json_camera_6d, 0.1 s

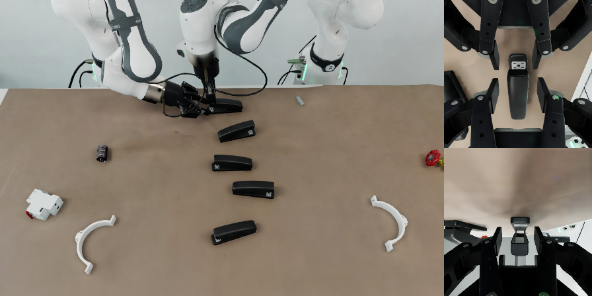R -52 -137 1155, 84 25 48, -10 -81 58, 49. L -33 -162 1128, 10 57 82, -10 -81 57, 49. Camera 891, 2 -58 -81
{"right": {"position": [-0.052, -0.137, 1.155], "rotation": [-0.535, 0.535, 0.653, -0.095, -0.807, 0.583], "gripper": 0.049}, "left": {"position": [-0.033, -0.162, 1.128], "rotation": [-0.990, 0.141, 0.024, -0.102, -0.812, 0.574], "gripper": 0.049}}

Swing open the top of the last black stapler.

{"right": {"position": [-0.042, -0.132, 1.167], "rotation": [-0.540, 0.535, 0.649, -0.106, -0.809, 0.578], "gripper": 0.045}, "left": {"position": [-0.040, -0.155, 1.134], "rotation": [-0.990, 0.141, 0.009, -0.111, -0.812, 0.573], "gripper": 0.045}}
